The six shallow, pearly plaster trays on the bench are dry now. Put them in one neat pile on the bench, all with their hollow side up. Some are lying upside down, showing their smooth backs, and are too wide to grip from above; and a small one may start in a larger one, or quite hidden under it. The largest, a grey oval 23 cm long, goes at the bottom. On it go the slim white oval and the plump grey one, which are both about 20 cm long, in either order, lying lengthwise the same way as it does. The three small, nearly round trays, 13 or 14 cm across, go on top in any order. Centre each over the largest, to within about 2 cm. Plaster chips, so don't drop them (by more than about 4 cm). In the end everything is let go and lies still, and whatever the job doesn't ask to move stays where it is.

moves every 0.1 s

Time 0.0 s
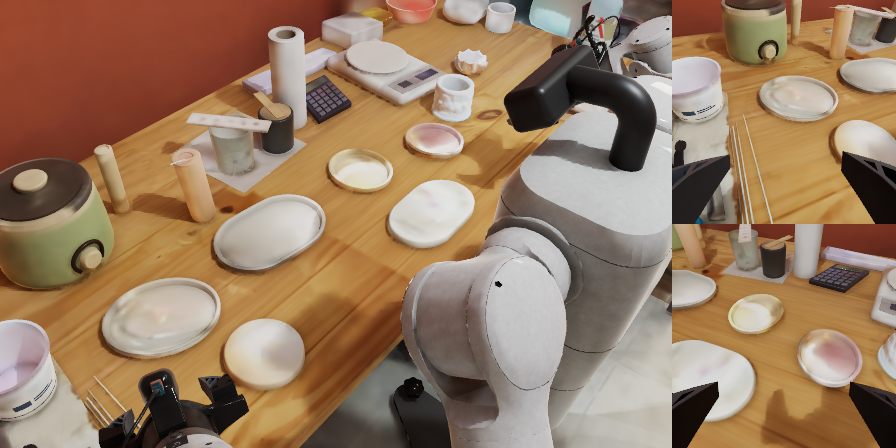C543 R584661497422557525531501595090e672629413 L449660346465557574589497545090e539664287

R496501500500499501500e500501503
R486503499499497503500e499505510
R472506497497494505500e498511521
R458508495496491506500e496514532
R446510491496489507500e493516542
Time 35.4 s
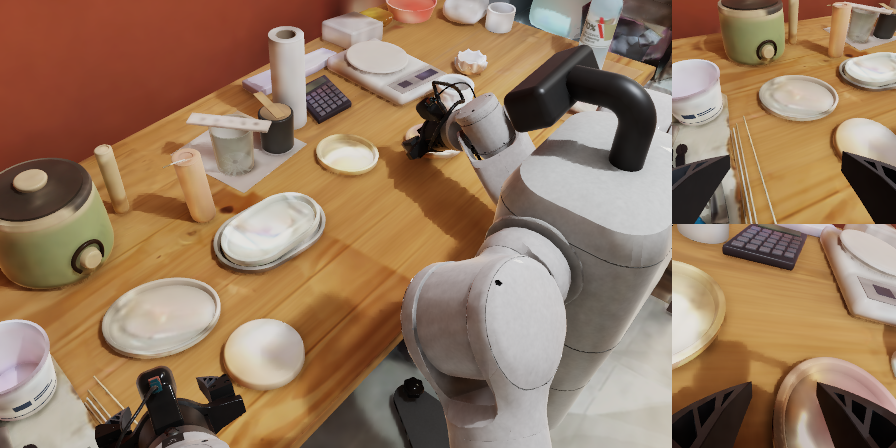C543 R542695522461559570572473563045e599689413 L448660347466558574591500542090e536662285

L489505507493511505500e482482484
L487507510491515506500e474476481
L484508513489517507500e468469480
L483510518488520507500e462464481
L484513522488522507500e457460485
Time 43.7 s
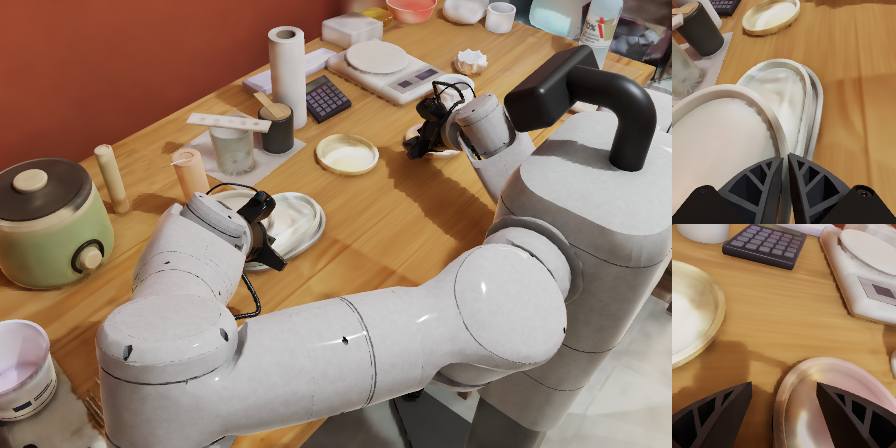C543 R542695522461559570572473563045e599689413 L471681433520569570580529448010e467602315

L510499503e500499502
L502500501
hold
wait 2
L502501505499499501491e498498506
L507502518497497501491e494494521
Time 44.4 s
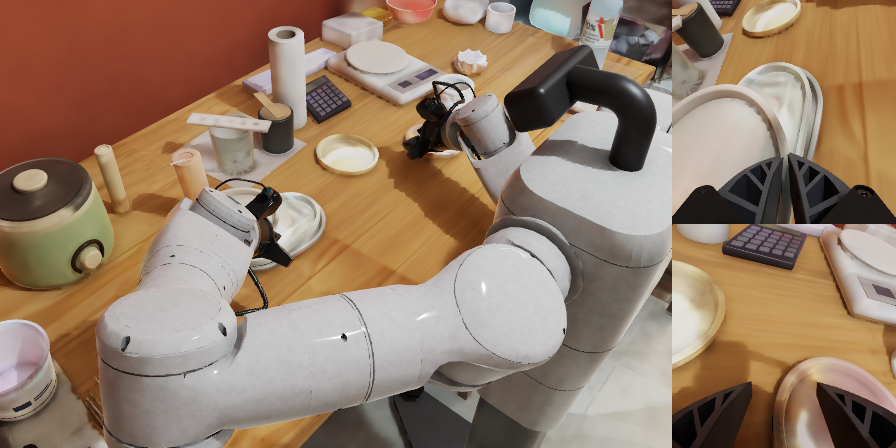C543 R542695522461559570572473563045e599689413 L473681436518570570581530450010e466601318

L517505533496496501491e490491540
L528509541494496502491e490491555
L537514538492497503491e493493559
L540514530493500502491e497497553
L530511518495501501491e500500536
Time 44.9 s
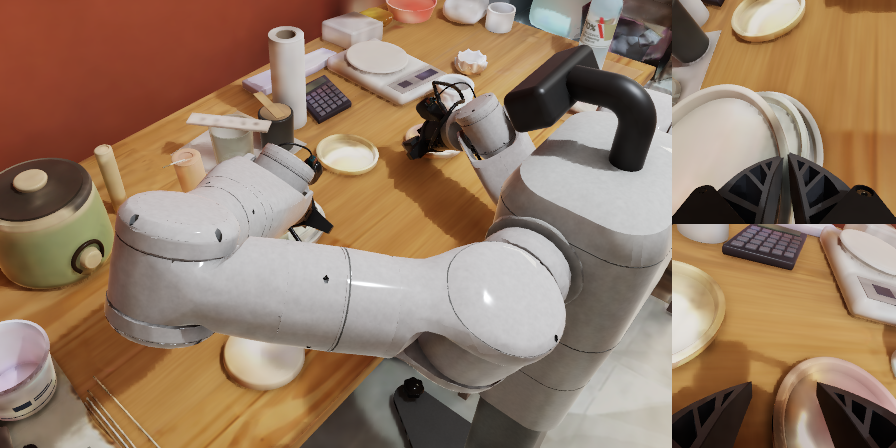C543 R542695522461559570572473563045e599689413 L486685452510577563584528453010e463597340

L513506507e500501516
L503503502
hold
hold
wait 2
L499504499
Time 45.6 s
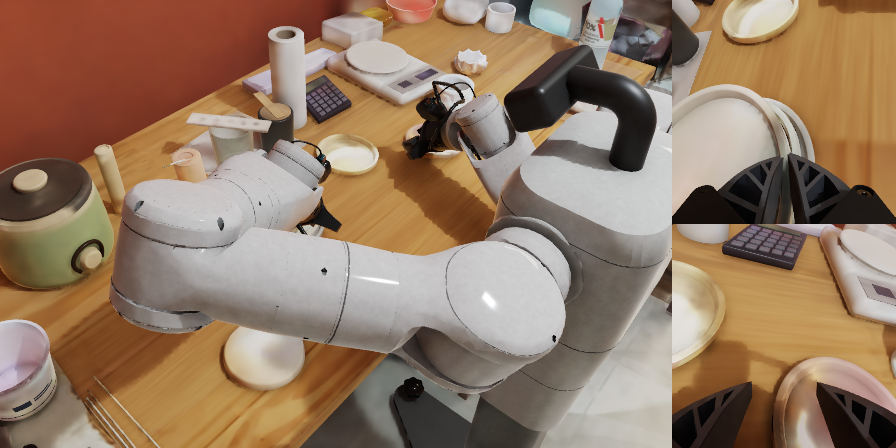C543 R542695522461559570572473563045e599689413 L488686453510578562583527452010e463598344

L500506499
L500508499
L500508500
L500507500e502495507
L500506499e502493507
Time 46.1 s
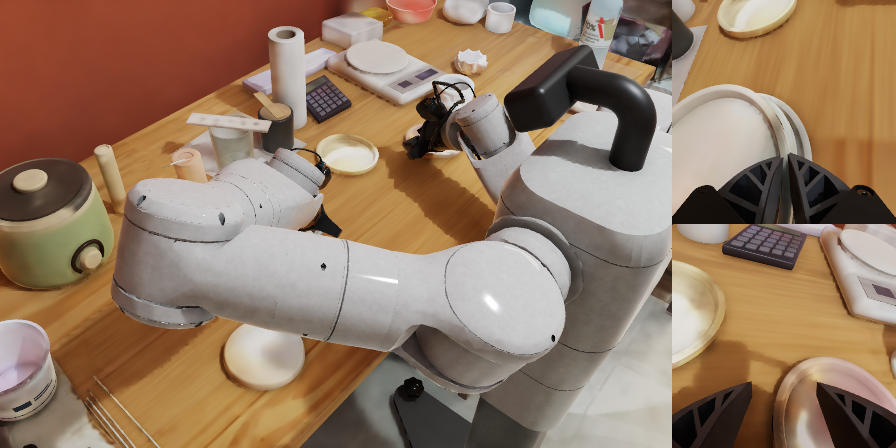C543 R542695522461559570572473563045e599689413 L489690453511578562584527452010e463598346

L499504499
L498503500
L499504500
L500505500
L500504500e502495506
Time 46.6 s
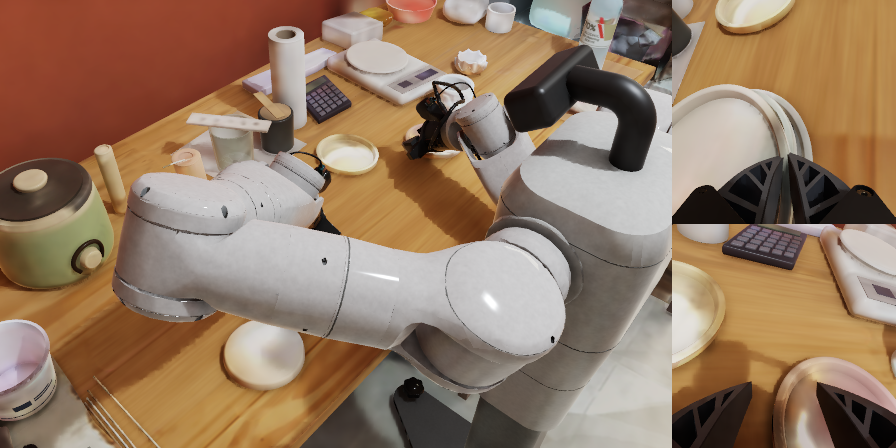C543 R542695522461559570572473563045e599689413 L489692453510578562584527452010e463598347

L500504499e502494506
L498502500
L499502500
L499502500
L500503499
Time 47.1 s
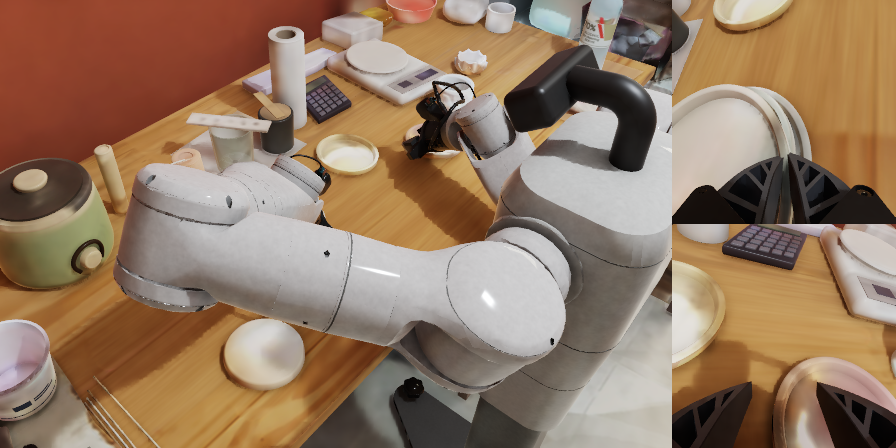C543 R542695522461559570572473563045e599689413 L488693453510578562583527452010e464596349

L500504500
L500504500e502496505
L500504499e502495506
L499503499
hold
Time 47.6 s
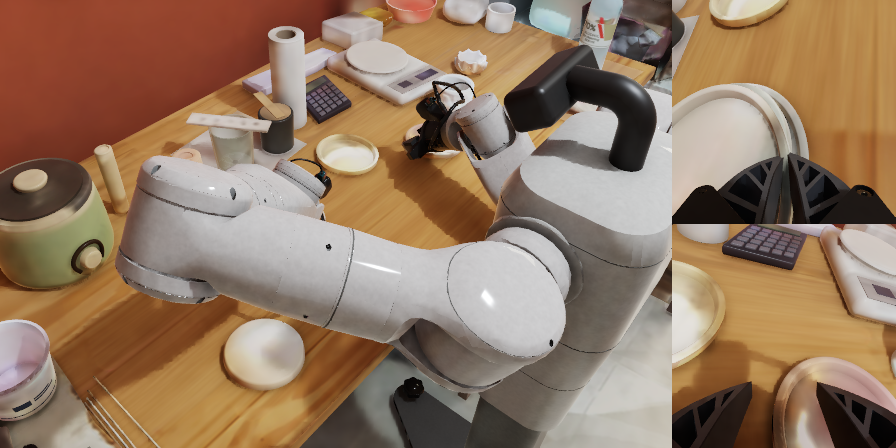C543 R542695522461559570572473563045e599689413 L489694453510578562583527452010e464596350

hold
hold
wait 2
L499500500500500500514
L499500500500500500512
L499501499500500500509
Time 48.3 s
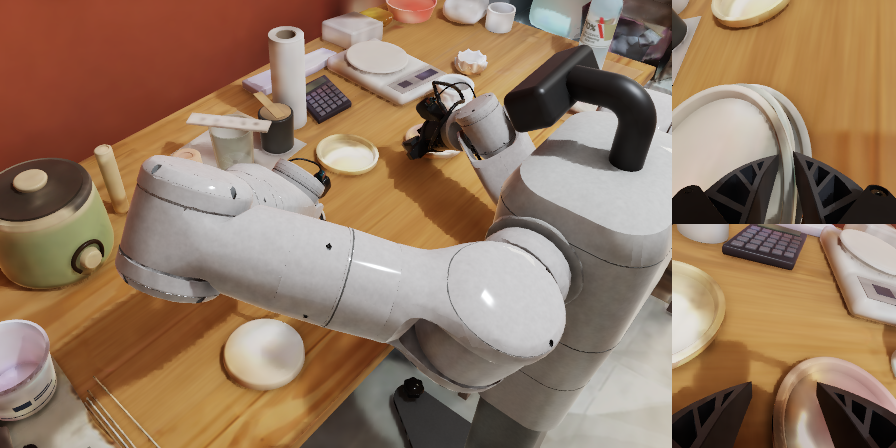C543 R542695522461559570572473563045e599689413 L488694454510578562583528452020e464595350

L501501499
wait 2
L501494499
L502488499
L503484500
L503484500
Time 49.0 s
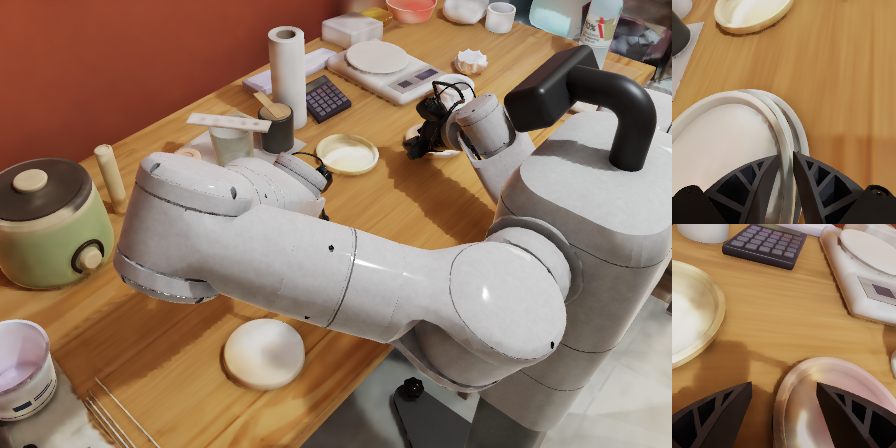C543 R542695522461559570572473563045e599689413 L489690453510578562583527452021e465594349

L503484499
L502486499
L501491500
L500496500
L500499500
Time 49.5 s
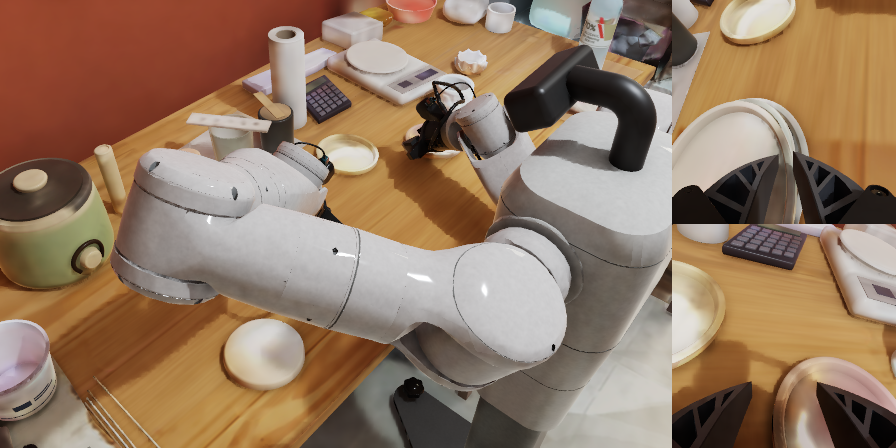C543 R542695522461559570572473563045e599689413 L490686453510578562583528452021e465591346

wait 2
L494500496499498500500e500499496
L477502483497492498500e500497484
L457504465494484494500e501496467
L444504449493477490500e503497452
L444503439494473486500e506501442
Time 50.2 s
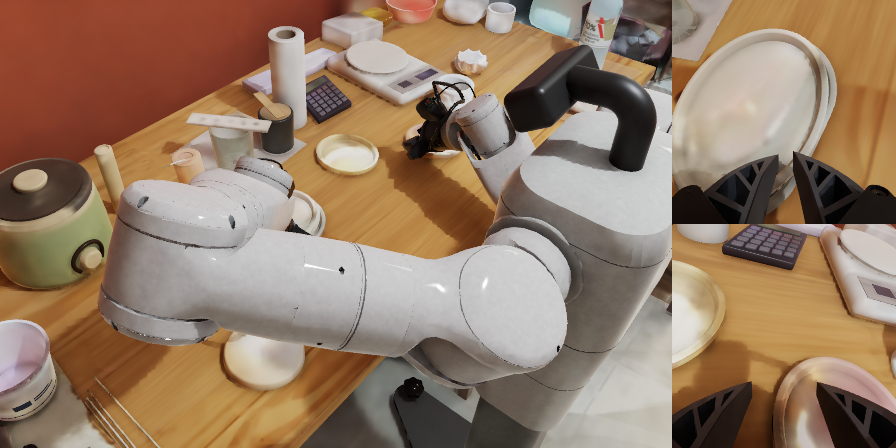C543 R542695522461559570572473563045e599689413 L473688437504582557595514473021e466591332

L455503434496471481500e510507436
L470503438499471477500e514514436
L487502448501473475500e517520441
L501501461504477474500e518525449
L509499474506482476500e517526458
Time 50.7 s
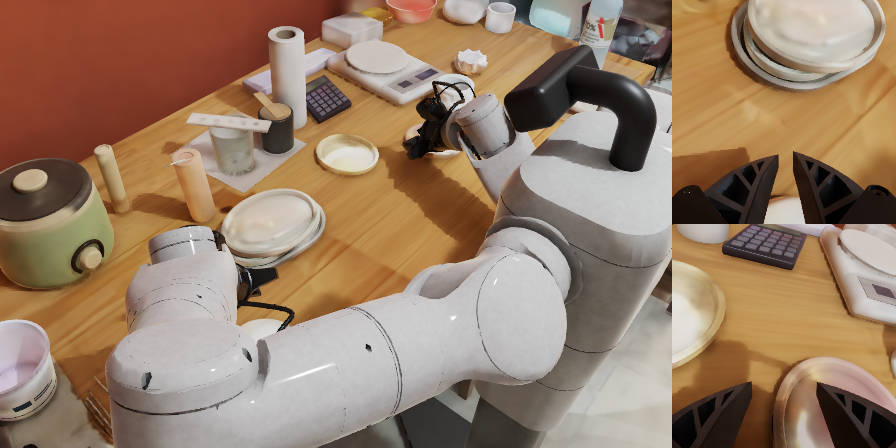C543 R542695522461559570572473563045e599689413 L464690410514580559594471517021e472598305

L511499485506487481500e514522470
L508498494505493489500e509514483
L504499498502497496500e504506493
hold
hold
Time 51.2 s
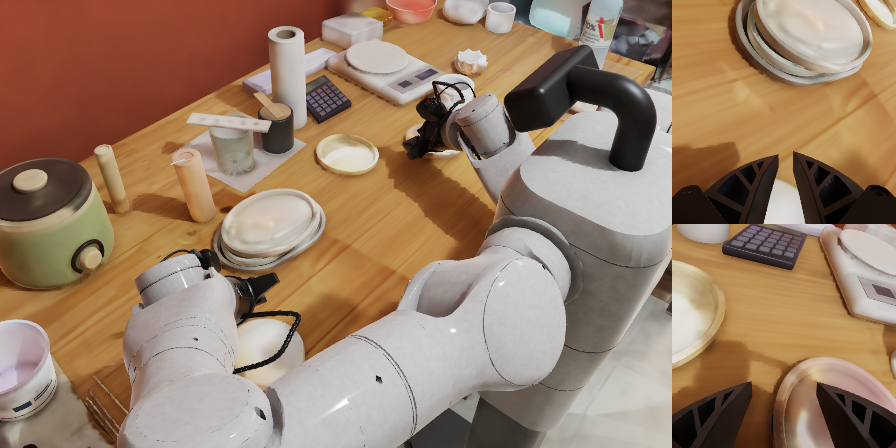C543 R542695522461559570572473563045e599689413 L467690407519574564587457524021e475604298

hold
hold
L499505502
L498510504
L498514503
L500515503
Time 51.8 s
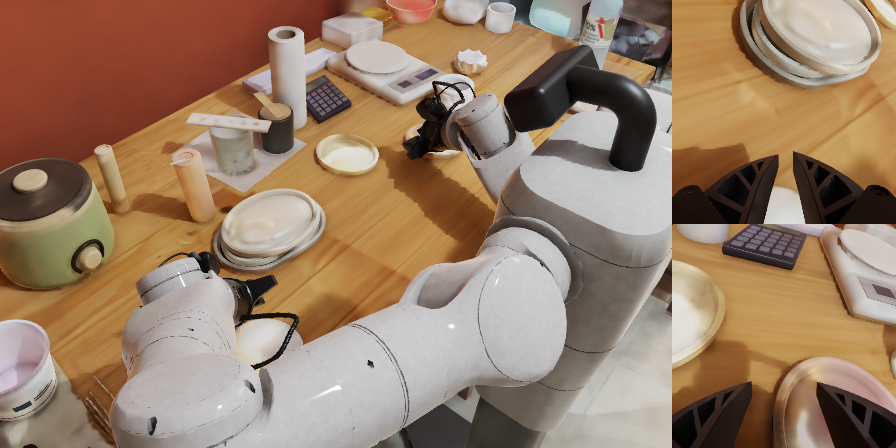C543 R542695522461559570572473563045e599689413 L466693409518574565587457524021e473602301

L500516502
L501516500
L502515498
L503514497
L505509492
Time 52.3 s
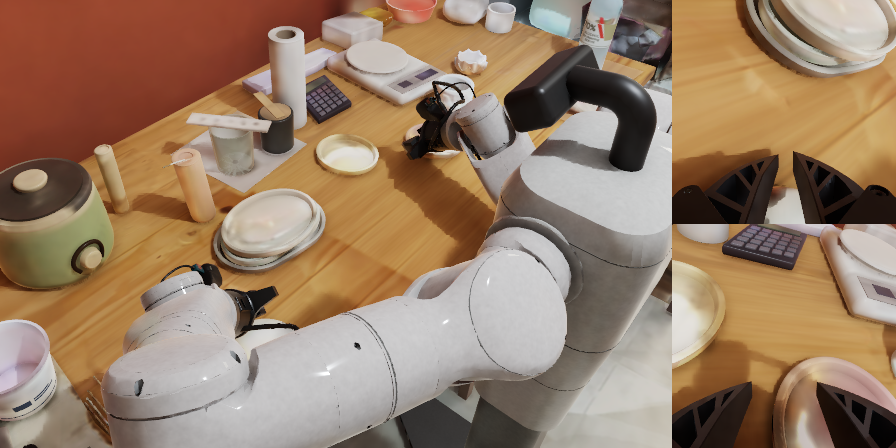C543 R542695522461559570572473563045e599689413 L466700409519574564587457524021e471602305

L506505489
L507501488
L507500488
L507499488
L506498488
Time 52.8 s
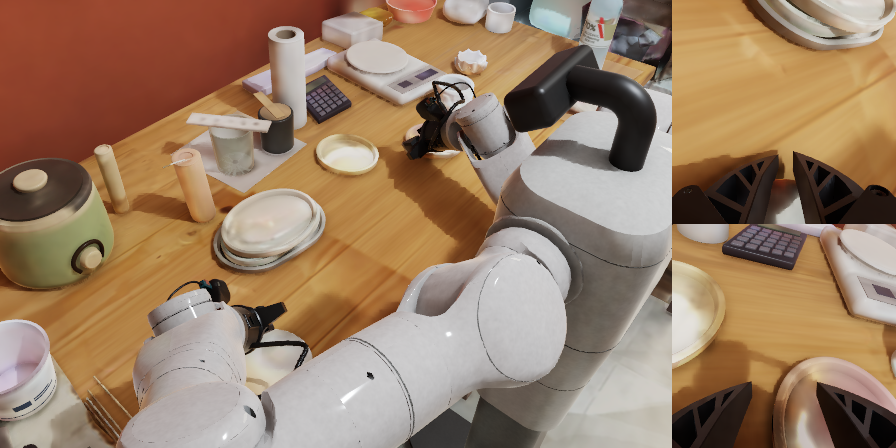C543 R542695522461559570572473563045e599689413 L470701402519575563587457524021e477608296

L506498489
L506497490
L505497493
L504497494503498499500
L507499489
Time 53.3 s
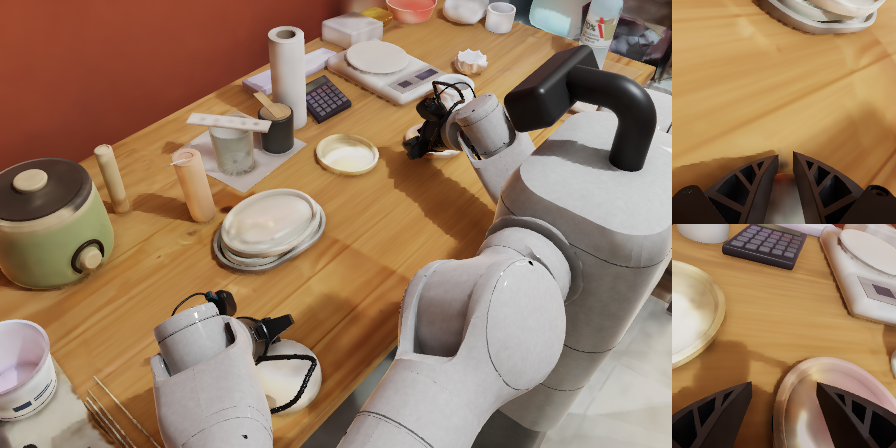C543 R542695522461559570572473563045e599689413 L473700396519575564588458523021e489628284

L509501487
L510502487
L509502486e516500490
L509502486e514495490
L509503486
